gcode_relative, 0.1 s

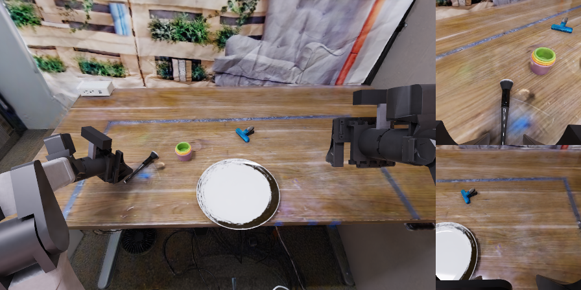R 339 -247 229, 75 1 -66, 0 -100 -2, 74. L 466 344 63, 71 -52 -48, -60 -80 -1, 44. Camera -5 61 641, 70 -2 -71, -4 -100 0

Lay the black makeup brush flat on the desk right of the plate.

T2 G91 G1 X-0.3 Y0.0 Z-0.9 A0.0 B0.1 C0.2 S44.3
